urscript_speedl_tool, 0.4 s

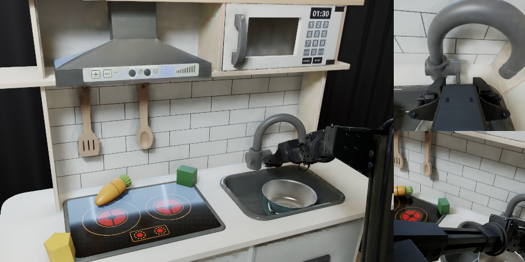R 208 383 776, -20 52 83, 95 -10 29, 44. Camera 480, 1 38 93, 100 -4 0

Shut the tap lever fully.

speedl(in_tool([0.001, -0.002, 0.000, 0.01, -0.01, 0.02]), a=5)
rq_move(58)
